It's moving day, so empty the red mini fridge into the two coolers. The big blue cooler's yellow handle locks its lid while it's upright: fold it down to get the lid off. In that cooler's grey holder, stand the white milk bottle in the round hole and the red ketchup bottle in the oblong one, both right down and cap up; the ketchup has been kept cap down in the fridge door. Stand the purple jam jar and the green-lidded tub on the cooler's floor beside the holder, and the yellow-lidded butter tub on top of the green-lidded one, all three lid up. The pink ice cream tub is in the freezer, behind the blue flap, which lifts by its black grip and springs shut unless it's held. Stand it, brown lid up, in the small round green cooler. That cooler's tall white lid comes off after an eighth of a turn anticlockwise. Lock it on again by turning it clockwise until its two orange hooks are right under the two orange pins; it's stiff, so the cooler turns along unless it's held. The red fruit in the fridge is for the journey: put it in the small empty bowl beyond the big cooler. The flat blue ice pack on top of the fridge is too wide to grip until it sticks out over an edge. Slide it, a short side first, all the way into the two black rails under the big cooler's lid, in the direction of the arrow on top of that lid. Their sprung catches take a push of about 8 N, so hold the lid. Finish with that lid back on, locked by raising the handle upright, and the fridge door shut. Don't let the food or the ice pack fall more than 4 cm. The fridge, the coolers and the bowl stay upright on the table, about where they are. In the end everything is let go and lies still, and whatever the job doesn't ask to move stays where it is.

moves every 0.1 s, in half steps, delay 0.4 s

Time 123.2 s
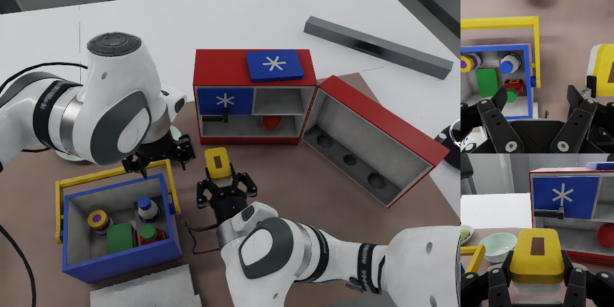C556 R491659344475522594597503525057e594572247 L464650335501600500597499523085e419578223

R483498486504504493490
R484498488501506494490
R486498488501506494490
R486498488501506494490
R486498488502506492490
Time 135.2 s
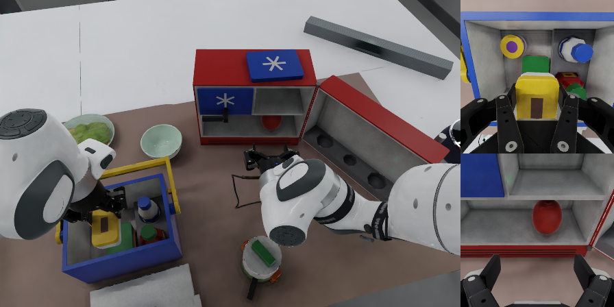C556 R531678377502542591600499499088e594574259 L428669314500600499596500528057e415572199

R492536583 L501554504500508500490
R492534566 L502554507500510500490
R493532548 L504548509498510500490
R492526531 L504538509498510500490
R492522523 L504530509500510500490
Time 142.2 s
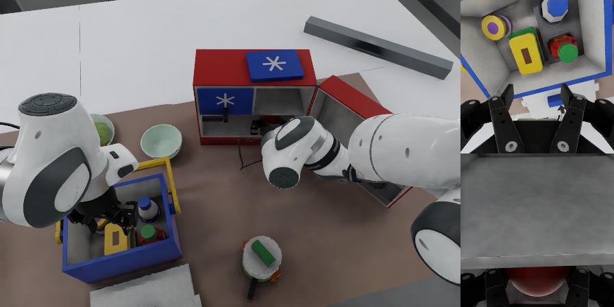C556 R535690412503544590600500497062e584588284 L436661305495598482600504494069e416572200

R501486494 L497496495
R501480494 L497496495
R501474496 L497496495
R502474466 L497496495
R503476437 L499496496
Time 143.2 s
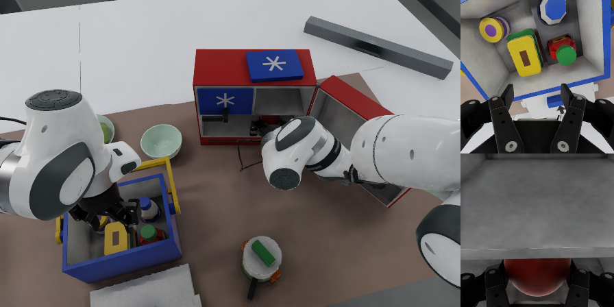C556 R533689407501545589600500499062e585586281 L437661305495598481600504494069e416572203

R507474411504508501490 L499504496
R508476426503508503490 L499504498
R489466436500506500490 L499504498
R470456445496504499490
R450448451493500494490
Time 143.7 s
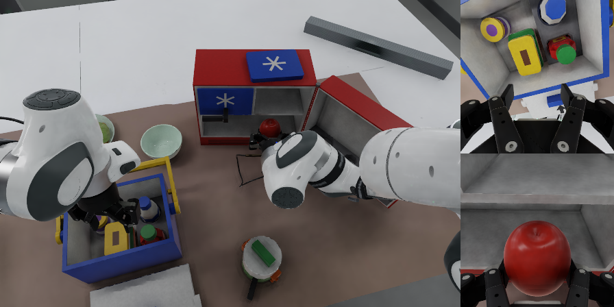C556 R532688394500546589600498501062e587581274 L437660305495598482600504494069e416572202

R460456461495500495490
R455456464493498494490
R448458469493496494490
R436454468489494493490
R446460477493496496490
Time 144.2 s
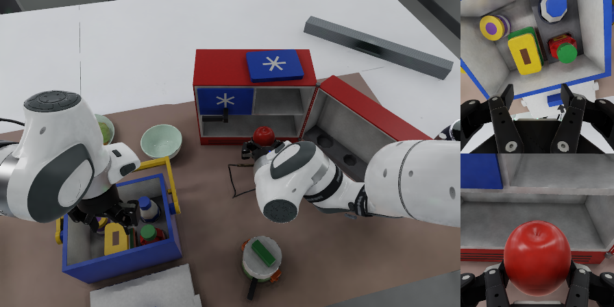C556 R523683384499549587600497503062e589578268 L436661305495598481600504494069e416572202

R439460479491494496490
R434464482489494495490
R422462481487492495490
R435468486490494498490
R431474487488492497490
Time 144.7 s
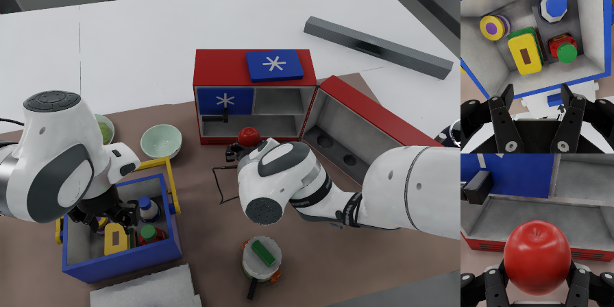C556 R513677379497553585599494508062e589577265 L436661305495598482600504494069e416572202

R426482490486490497490
R414482491483488494490
R427490497487492495490
R419496503487490495490
R414502506484488496490
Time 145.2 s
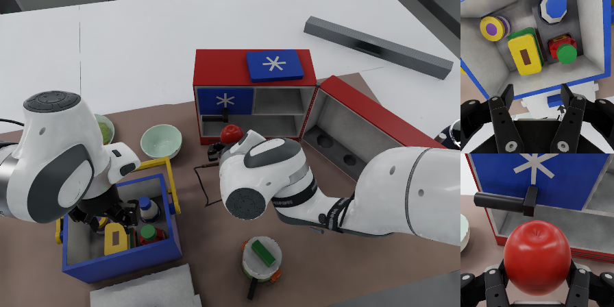C556 R500670374493558581598491515062e587577264 L436661305495598482600504494069e416572202

R404502507483486496490
R420504509484488496490
R416508515484486496490
R411514520482484498490
R399518525480480497490
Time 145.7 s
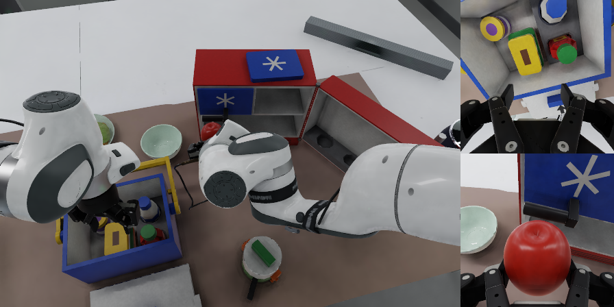C556 R486666373488565575596489525062e584579267 L436661305495598482600504494069e416572202

R418518525484484498490
R417526536484484500490
R418534542482482500490
R410538548479478501490
R424534541483482502490
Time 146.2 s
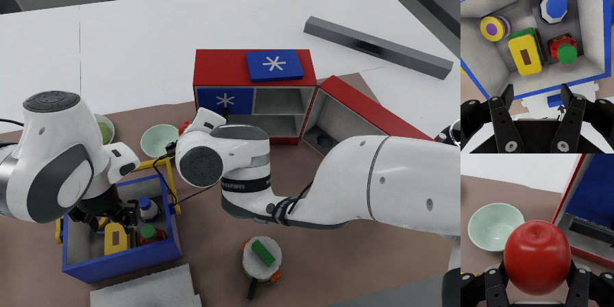C556 R471666374482571568592489537062e578584273 L436661305495598482600504494069e416572202

R426542550483482504490
R428548552483480504490
R422552559481478504490
R434544550483484504490
R439556549483484504490
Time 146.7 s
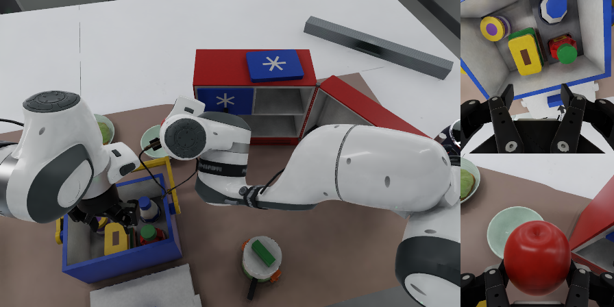C556 R459670380475577559587490549062e572593283 L436661305495598482600504494069e416572202

R441568547483486504490
R445570542483486504490
R457580533485490503490
R469582519487494501490
R479574509489498502490
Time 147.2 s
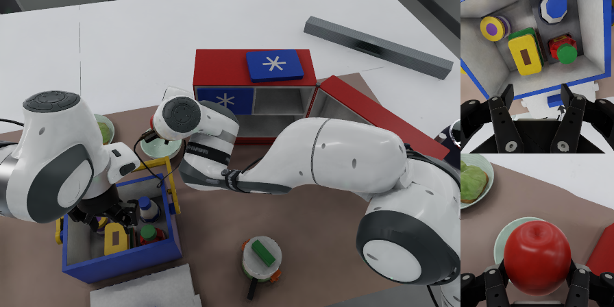C556 R449678389467580550580495560062e567606293 L436661305495598482600504494069e416572202

R484562500491500502490
R484548496493500502490
R485540494
R487534495
R486532497
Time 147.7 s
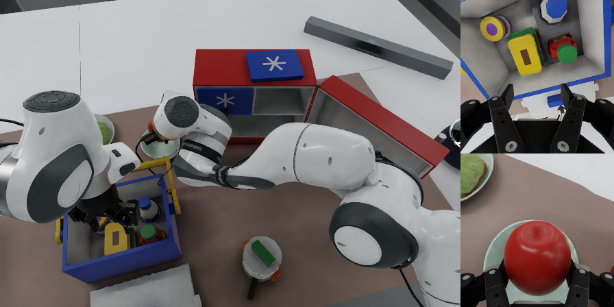C556 R445691394465582545577498563062e563618299 L436661305495598482600504494069e416572202

R488532497
R488532499
R490532500
R490530500
R490524500
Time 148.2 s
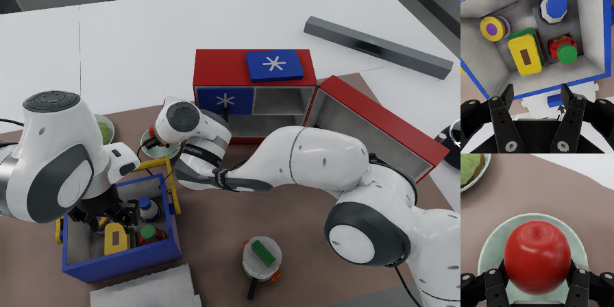C556 R445695393465583544577499564062e562620300 L436661305495598482600504494069e416572202

R490518500
R490514500
R490512500
R490512500
R492510500
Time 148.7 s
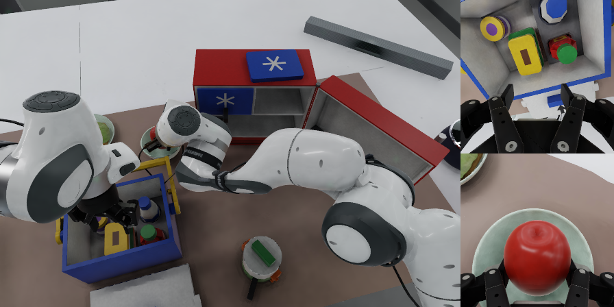C556 R445698393465583544577499564062e562622300 L436661305495598482600504494069e416572202

R496506501
hold
hold
R502496499
R503498497
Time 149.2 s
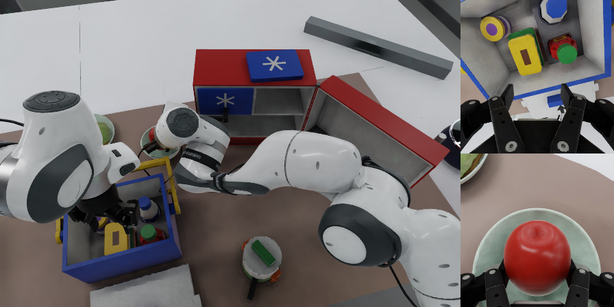C556 R443700393464583544577499564062e561623300 L436661305495598482600504494069e416572202

R503498497
R503500497
R503500497
R503500497
R503500497
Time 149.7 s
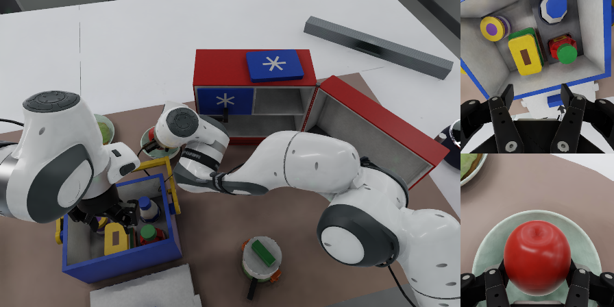C556 R443700394464582544577500563062e561624301 L436661305495598482600504494069e416572202

R503500497
R503500497500500498519 L526504486502502509477
R503500497500500498519 L552508473503504515477
R505500497500500498519 L575512461505504524477
R504498499500500498513 L562508466505502524493
R504498499 L560510463508502525500
R504498499 L558510465510502525500
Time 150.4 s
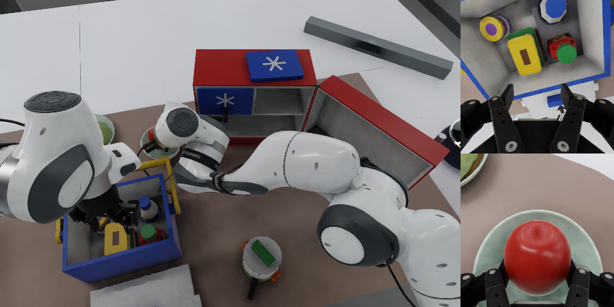C556 R443700393464582544577500564067e561624301 L439661304494598482600504492053e417572201

R504498499 L563512462512502526500
R502498499 L548510471513502522500
L552512471514502518500
L554516472517502516500
L563518468518504519500
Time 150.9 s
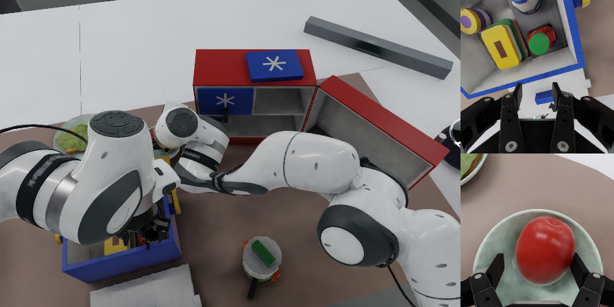C556 R443700393464583544577500563080e561624300 L453664297483597483598515488046e419572200

L547514474517502516500
R505486495 L553516476518504512500
R508468492 L557520479520504511500
R511454488 L566526475522506510500
R511460490 L550520479518504509500
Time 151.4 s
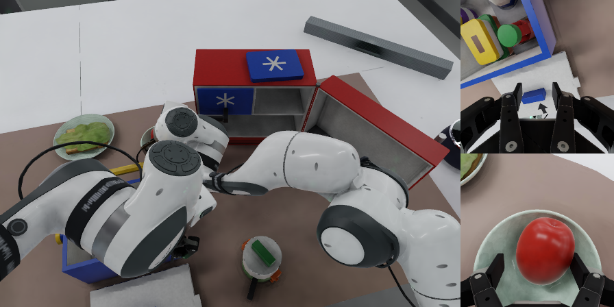C556 R443700393465583544577499563080e561623300 L466668291476596490596523485046e421573199

R513456489 L557524479519504507500
R515452489 L560528484521504505500
R515446487 L570534482524506502500
R513458489 L557528485518506502500
R512456484 L561534484519506498500
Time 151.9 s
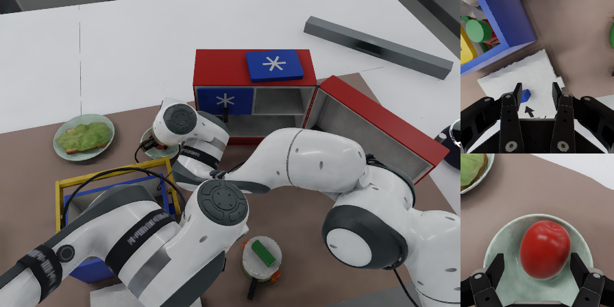C556 R444693392465582545577498564080e562619299 L478672286474596499595526483046e423573197

R513454481493498502500 L567538487522508495500
R513448479494498501500 L578546486524508494500
R512458482 L561538486519506496500
R525454471497498497470 L565542485520508493500
R537454458495498495470 L571544488521508489500
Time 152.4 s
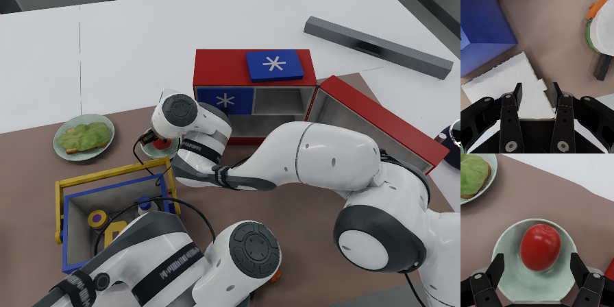C556 R446684391466582545578498563080e564612296 L489677283477597511595525480046e424573196

R548448446493500494471 L579550486524510485500
R559450434494502492487 L583554481525510483500
R567454428494504490500 L583554479523512483500
R572462423492506490500 L583554479523512481500
R559474436494504492500 L565542485516508485500
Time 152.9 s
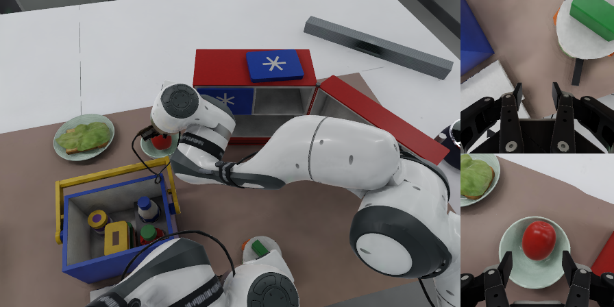C556 R450675386468584545579497562050e568604293 L501685280485596525595521477046e425573197

R557478436493504494500 L545528486509504490500
R557480434491502494500 L529514493503500495500
R563478429491502494500 L519504498
R551480442493502494500 L516500500
R552478438493500494500 L516500500
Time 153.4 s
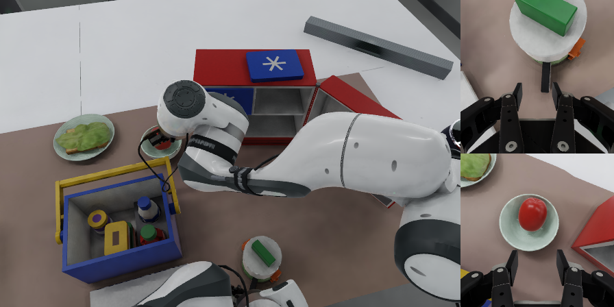C556 R461667375476587543580493559050e575592284 L513694277496593537595515471046e427574200

R553478435493500494500 L516500500
R559478428491500494500 L515500497
R547480441493498496500 L514500495
R550480440493496496500 L511500498
R552482437493494496500 L506500499
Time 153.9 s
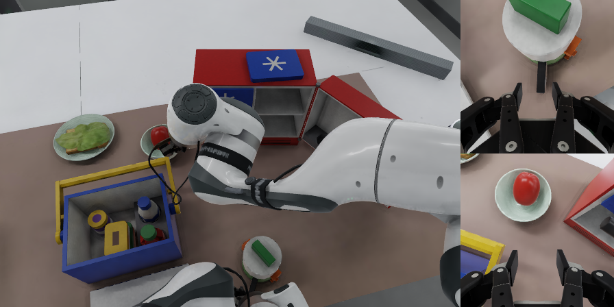C556 R471665364482590539582492557050e582584275 L513694278497592538595515472046e428574202

R558484430491494494500
R545484443495494495500
R547486441495492497500
R547488435492492498500 L496498501
R554490431490490498500 L496498501
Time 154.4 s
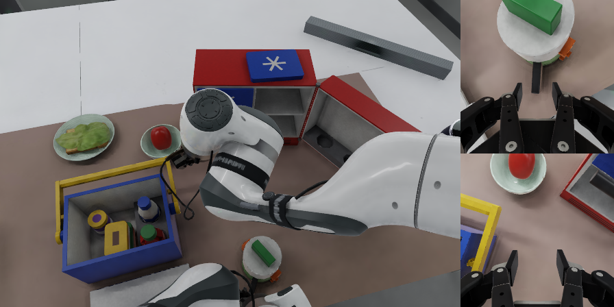C556 R482663352486593534583492555050e588578265 L515694277498592538595514472046e428574202

R544488445494492499500 L496498501
R545488443494492499500 L496498501
R546492437492490498500
R552494430490490498500
R539492448494490499500
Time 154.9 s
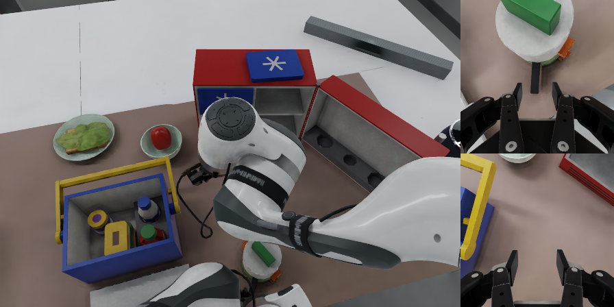C556 R492663340489595527582494556050e593574253 L515694277498592538595514472046e428574203

R542492446494490501500
R543496441492488500500
R547500433489488502500
R534496444493488502500
R533498442493488502500
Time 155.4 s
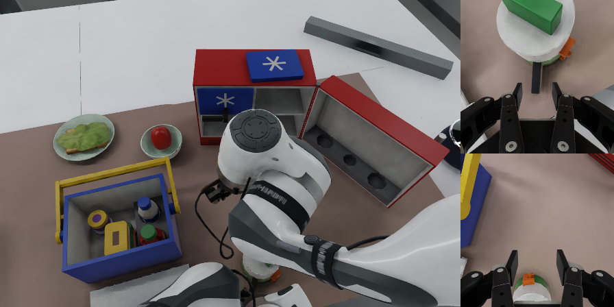C556 R502665329491597520582496557050e598572241 L515694277497592538595514472046e428574203

R536502437491486504500
R539506431489486503500
R530502444491486504500
R525500448493486504500
R517498455495486505500
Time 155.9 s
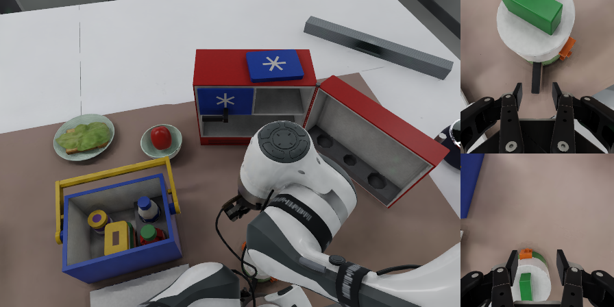C556 R512668318491599512581500559050e603572231 L515694277497592538595514472046e428574203

R514498460495486505500
R510496465495488505500
R505492472497488505500
R499490477499488506500
R496488481499488504500
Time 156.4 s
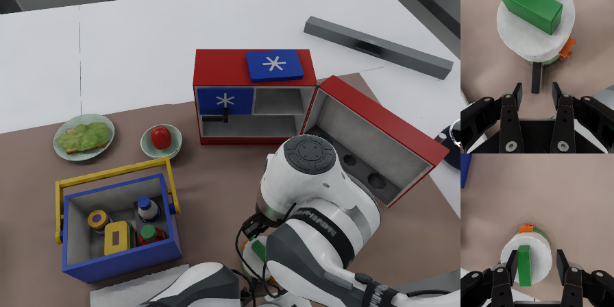C556 R521672308491600504579505561050e608573225 L515694277497592538595514472046e428574203

R495488480499490504500
R494488482499490504500
R494488482499490506500
R491486487501488506500
R488484491501490506500
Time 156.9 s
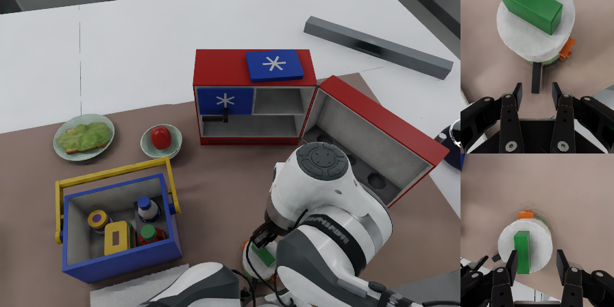C556 R524674304491600500578507562050e610573222 L515694277497592538595514472046e428574203

R485482494503490505500
R483482496503490505500
R482482498503490505500
R482482498503490505500
R484484498503492505500
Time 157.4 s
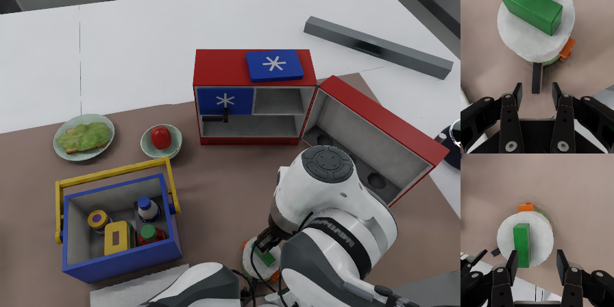C556 R526674302491600498578508562050e612574220 L515694277497592538595514472046e428574203

R485486501501494502500
R489490503
R491496504
R493500502
R496502501
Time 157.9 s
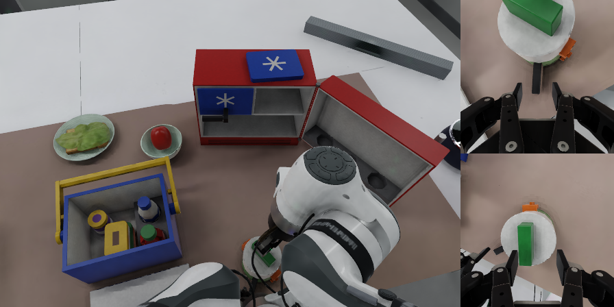C556 R525673301489599499575509565050e612574219 L515694277497592538595514472046e428574203

R498504501
R498504501
R498504501
R498504501
R497504503
R499504504
R499502504
R499502504
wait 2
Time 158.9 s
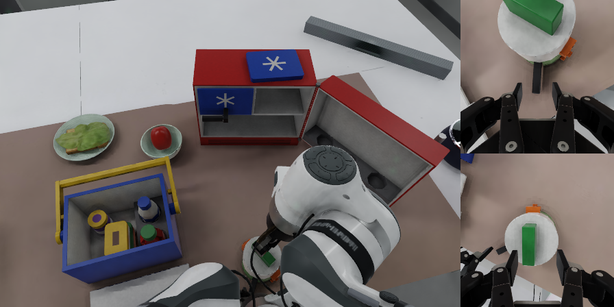C556 R524672301489599499574509566050e612574219 L515694277497592538595514472046e428574203

hold
hold
hold
R491518487503498488500 L500506500505504489500
R481536475504496476500 L498512500510506478500
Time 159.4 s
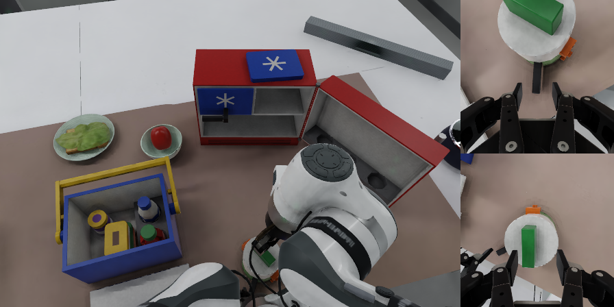C556 R523672302489599499574509566050e611574221 L515694277497592538595514472046e428574202

R481560477504498476500 L494526507513508470500
R484576488504500483500 L487538513515504471500
R493560504502500490500 L491548518510500478500
R500538516 L501556521501498486500
R504520517505502497500 L513544515496498491500
R504506515509500498500 L522534510492498492500
R503500515508500500500 L527524507492498492500
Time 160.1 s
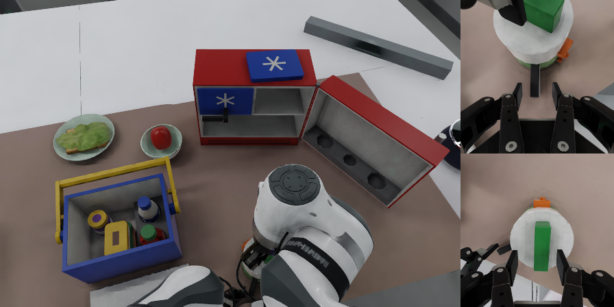C556 R520681296499600498574502568050e607573224 L514698279512588546594505467046e427574202

R501500513508500500500 L527514507494498492500
R502500509506502499500 L525510506496496493500
R503502505 L523510506496496493500
R502502500502500500460 L521512505496498493460
R502504499502500500460 L516512502495498495460
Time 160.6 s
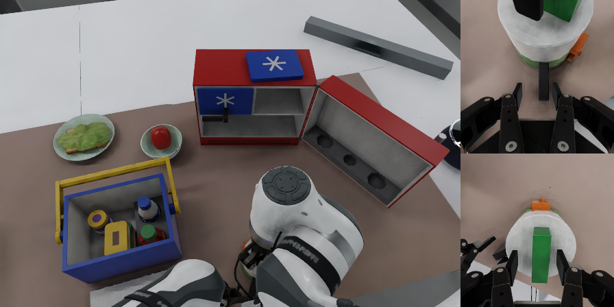C556 R520683298500600498574502568050e605572227 L512702280512588546594504467046e427574207

R503504497500500500460 L510510500497500497460
R503504497500500500467 L504504499498500500471
R503504495500500500480 L500500498500500500486
R501504494500500500480 L499500496500500500486
R501504494500500500480 L499500496500500500486
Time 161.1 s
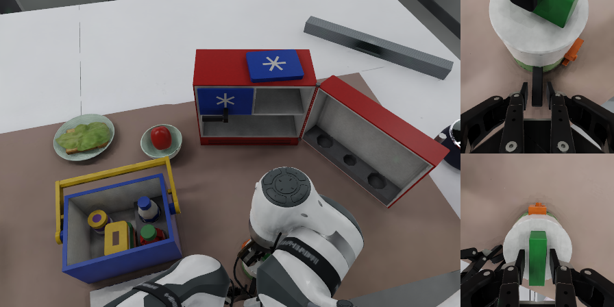C556 R520683299500600500574500567021e605572227 L515704281515588545595500469015e428575210

R501504494
R501504494
R501504494
R501504494
R501504494500484500490
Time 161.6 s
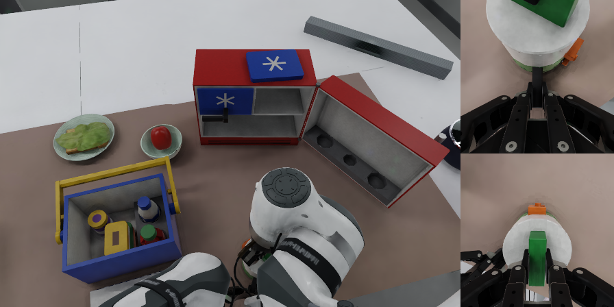C556 R520683299500600500574500567021e605572227 L516704281515588545595500469015e428575211

R501504494500470500490
R503504495498456500490
R505504497498448500490
R505504497498444500490
R504504499499442498490
R506504499499440498490 L496498501
R506504501499440498490 L496498501
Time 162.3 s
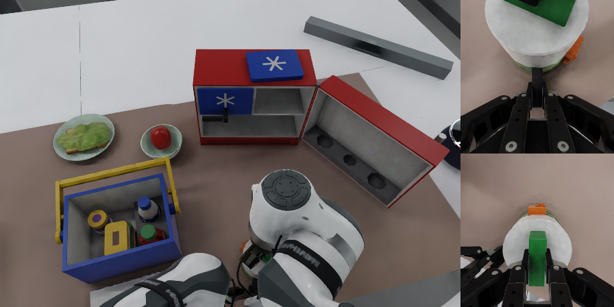C556 R520683298499600501563500577021e606572227 L516704281515588545595500469015e428575211

R506504501499442498490 L495498503
R505504503499442498490 L495498503
R505504503499442498490 L495498503
R505504503499442498490 L495498503
R505504505499458498490 L495498503
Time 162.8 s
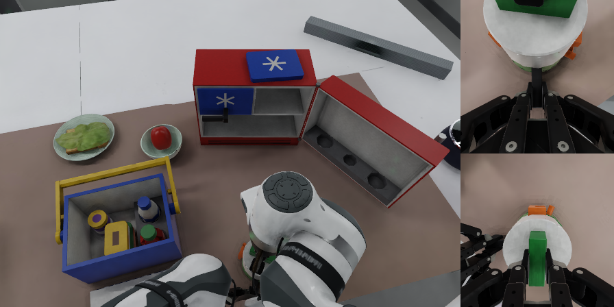C556 R520683298499600501534499594021e608572228 L516704280515588544595499469015e428575211

R505504505497474497490 L495498503
R505504505497484497490 L495498503
R504504507497490497490 L495498503
R504478507497492497490 L495498503
R504454507497492497490 L495498503
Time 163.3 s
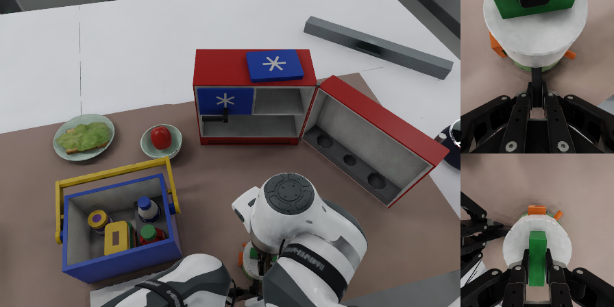C556 R520683297499600501508499600021e609572228 L516704280515588544595500469015e428575211

R505430505499494498490 L495498503
R502406507 L495498503
R520398521500500500490 L495498503
R540398539502506500490 L496498501
R563422554502510500490 L498498501500500500531
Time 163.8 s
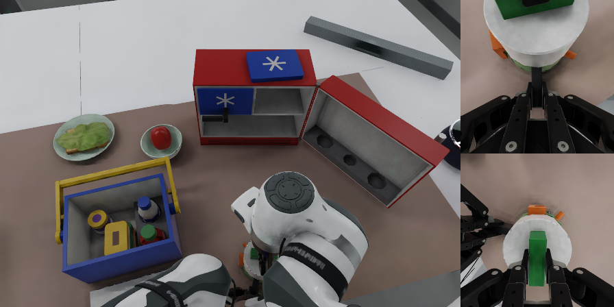C556 R521682297500600500505500600021e609572228 L516704280515588544595500468015e428575211

R577444566502514500490 L498498500500500500531
R582462571500516500490 L500498500502500500531
R565474555500512500490 L502498499502500500521
R568478551500512498490 L505496497502500500508
R572478552502512499490 L507496498
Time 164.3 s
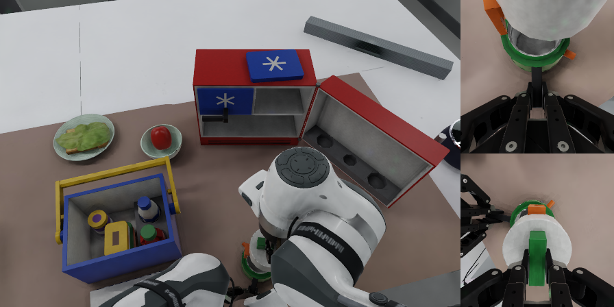C556 R526671303499600500510500600021e612572226 L515704281515588544595500469025e428575211

R582478561502514499490 L507498498
R568476549502510499490 L507498498
R570482550502512500490 L505500497
R572488550504512501490 L505500497
R579496558504514501490 L504500499
